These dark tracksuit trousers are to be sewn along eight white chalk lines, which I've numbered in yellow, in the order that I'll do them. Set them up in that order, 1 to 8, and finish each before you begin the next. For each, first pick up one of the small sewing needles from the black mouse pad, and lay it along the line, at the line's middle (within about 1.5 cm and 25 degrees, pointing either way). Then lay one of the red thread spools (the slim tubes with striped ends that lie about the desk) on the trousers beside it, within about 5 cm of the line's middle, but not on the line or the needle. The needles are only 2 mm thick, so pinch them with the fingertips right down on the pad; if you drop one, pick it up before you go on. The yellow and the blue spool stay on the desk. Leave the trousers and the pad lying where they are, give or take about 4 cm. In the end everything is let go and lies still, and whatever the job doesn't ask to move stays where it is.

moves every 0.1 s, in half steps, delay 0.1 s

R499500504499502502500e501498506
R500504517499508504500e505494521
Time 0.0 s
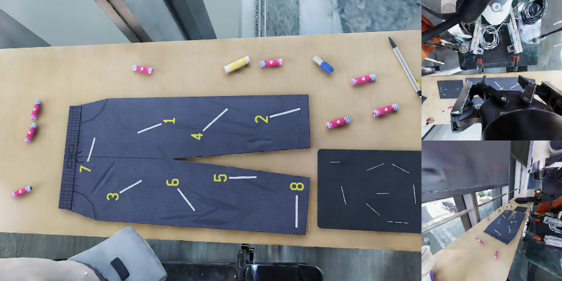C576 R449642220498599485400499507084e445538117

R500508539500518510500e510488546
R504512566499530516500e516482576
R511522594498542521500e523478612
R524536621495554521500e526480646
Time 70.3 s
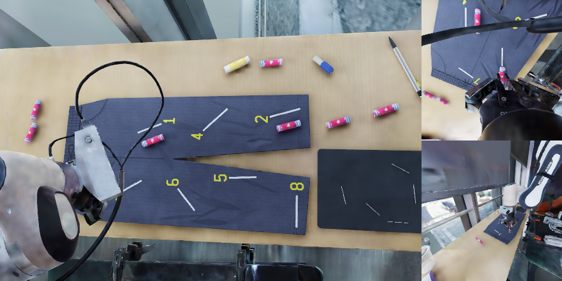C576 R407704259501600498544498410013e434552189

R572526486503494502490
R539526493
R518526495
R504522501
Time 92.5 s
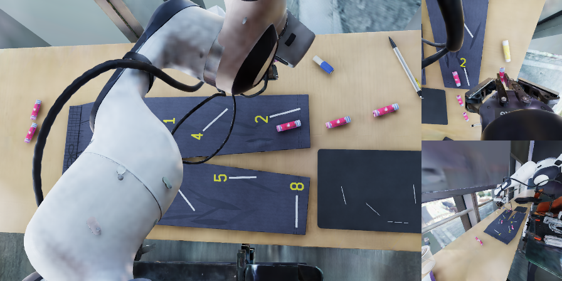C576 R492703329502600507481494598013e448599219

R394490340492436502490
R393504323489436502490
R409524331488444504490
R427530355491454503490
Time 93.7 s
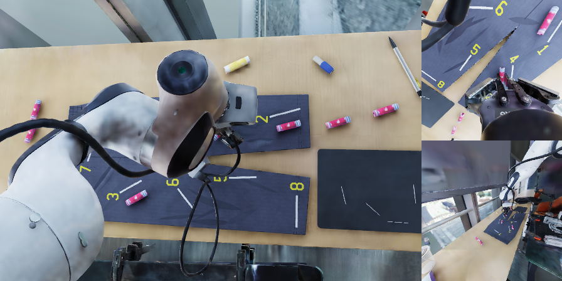C576 R468710295501600498433502574013e433574208

R504492508
R504492508
R504494505
R502496504
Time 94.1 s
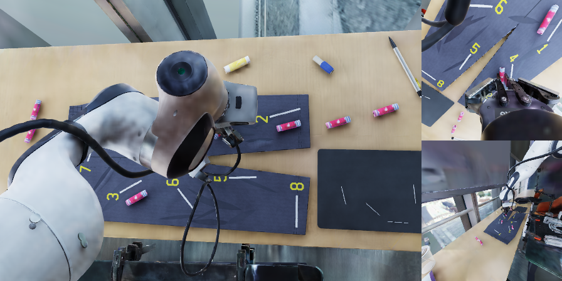C576 R468710295501600499433501574013e433573208

hold
hold
hold
hold
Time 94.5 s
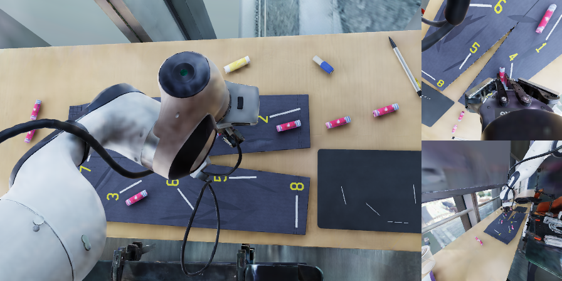C576 R468709296500600500433500574013e434573208

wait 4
R502508501
R502514501
R502514501500500500514
R502512501500500500514
R502498504500500500514
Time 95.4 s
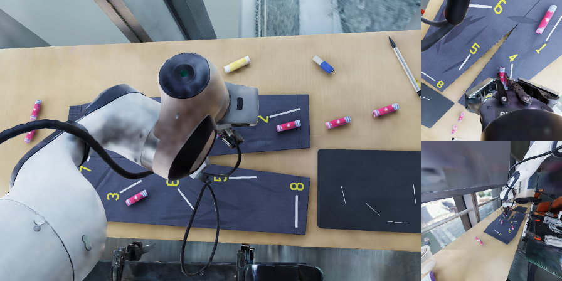C576 R468710295500600500433500574016e434573208

R502482504500500500507
R512470501498502499500
R521456495498504499500
R559452470498514496500
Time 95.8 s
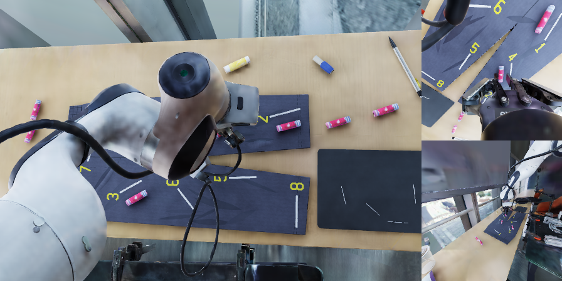C576 R469708296500600501433499575027e435572207

R591452446496524495500
R627462420494534491495
R649472406494542491495
R660484401497546491500
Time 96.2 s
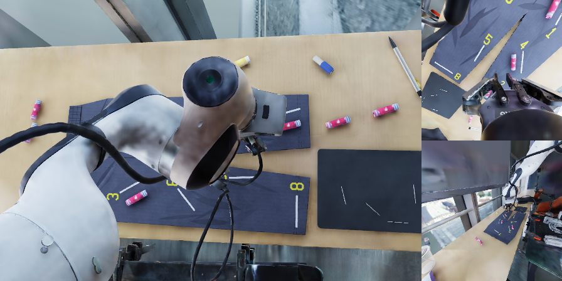C576 R483702290503600501442501581024e437568205

R666492403498548489500
R666500405501548488500
R663504410503548488500
R662508415505548489500
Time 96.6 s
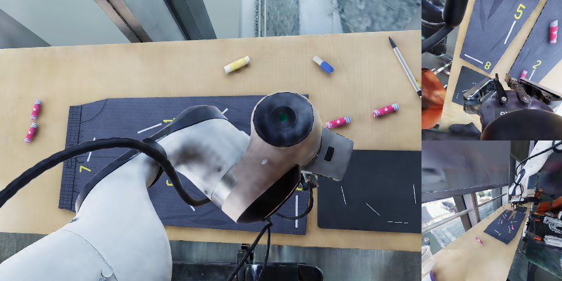C576 R510702274508600498462505592022e444566204

R664512416506548487500
R665518419505548486500
R662524422505546486500
R642526435503540485500
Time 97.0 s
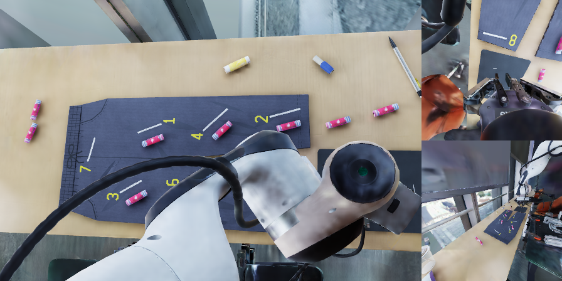C576 R534703259512599499485503599022e453567204

R624528447503534488500
R592524468502526489500
R568522486501520491500
R543514505502512494500
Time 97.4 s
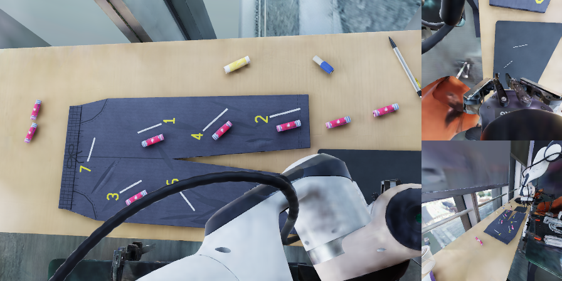C576 R551706247516599498501502600022e460570205

R528510516502508494500
R519506522502504494500
R516504523
R516504523
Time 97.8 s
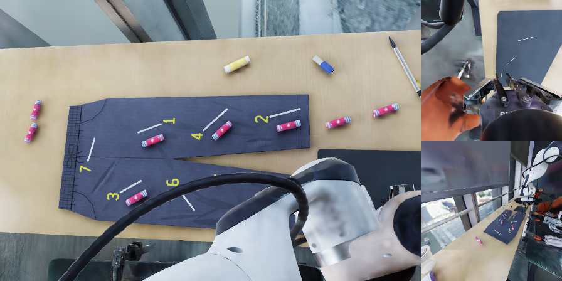C576 R553707246517598498504502600022e461571206

R514504522
R512506518
R509506511
R507504505
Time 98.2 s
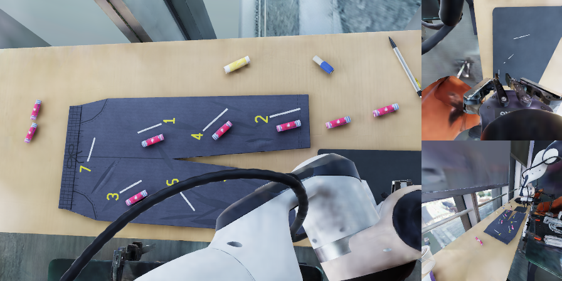C576 R554707248519598498505501600022e461572207

hold
hold
R499496497
R499494497
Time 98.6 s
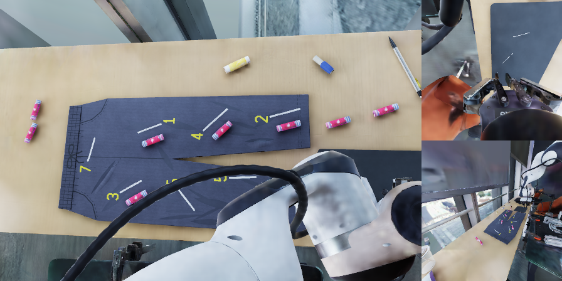C576 R555708249520598498505501600022e461574208

R497496498
R497496498
R496496499
R496498499
R494498498
R495498497
R495498497
R495498497
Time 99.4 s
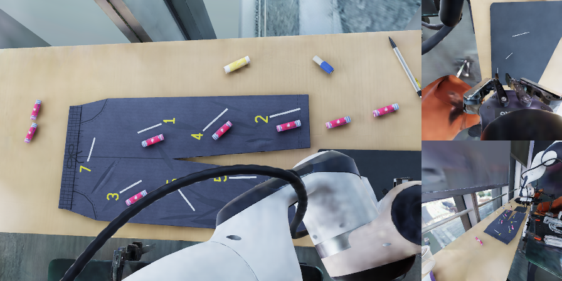C576 R555708249520598498505501600022e461574208

R496506492
R493514488
R493524485
R495530487
R497530493
R502528497
